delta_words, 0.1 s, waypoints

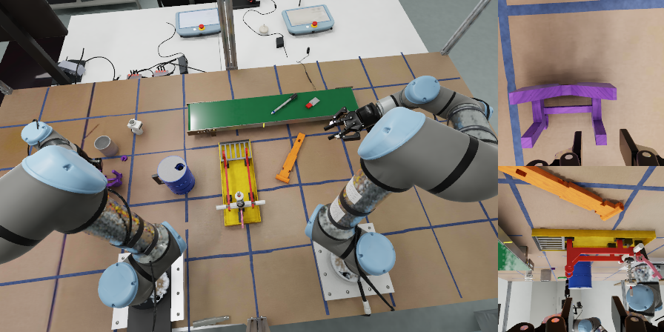R 282 802 505, -88 43 -22, 24 -1 -97, 38. L -656 937 413, -1 100 -1, -99 -1 -11, 37. Camera 1019, -2 91 42, 100 2 0

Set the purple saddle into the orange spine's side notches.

R away 1 tipaway 0 close 1 L up 4 away 6 tipaway 0 open 1
